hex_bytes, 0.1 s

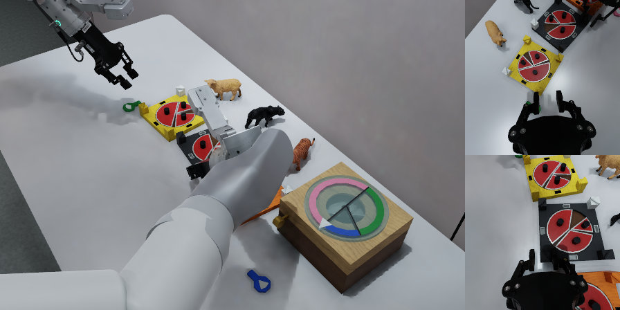R -63 687 664, -35 71 61, 87 0 50, 28. L -225 596 841, 59 80 -13, -27 4 -96, 29. Camera 717, 0 70 71, 100 0 0

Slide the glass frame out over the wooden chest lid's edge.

85D80B7B080080080094E800800800800800800933
